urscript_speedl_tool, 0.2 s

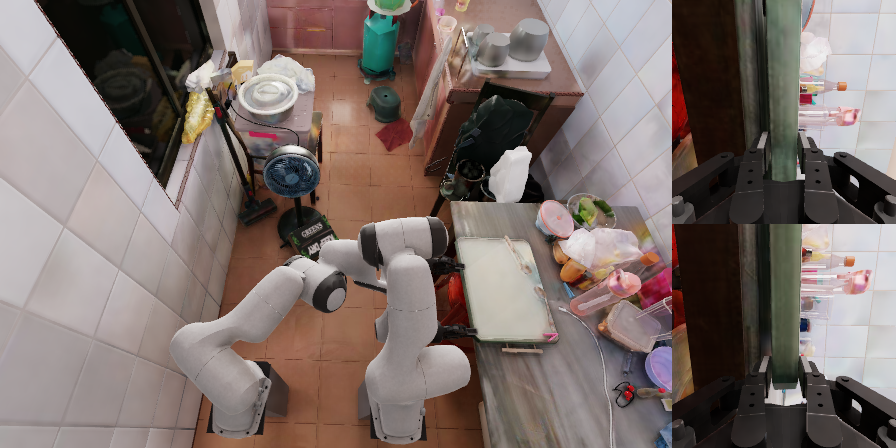R 488 1234 299, 100 3 -1, 3 -100 1, 25. L 492 1236 544, 99 1 -12, 1 -100 1, 25. Camera 1259, 1 86 51, 100 -2 0

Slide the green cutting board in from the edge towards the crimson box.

speedl(in_tool([-0.003, 0.000, 0.001, 0.00, 0.01, 0.02]), a=5) # right
rq_move(254) # right
speedl(in_tool([0.001, 0.000, 0.002, 0.00, 0.00, 0.00]), a=5) # left
rq_move(255) # left
